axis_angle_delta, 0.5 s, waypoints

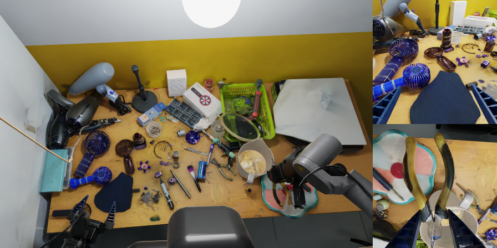R 296 -322 189, 5 3 -100, -11 99 2, 38. L 238 318 105, 93 -24 -28, -25 -97 0, 101. Camera 73 17 1111, 43 -2 -90, -3 -100 1

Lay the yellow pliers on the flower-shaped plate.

right position: -1.0 -3.7 -0.3; rotation: -0.03 0.32 -0.95 3.0; gripper: 0.0
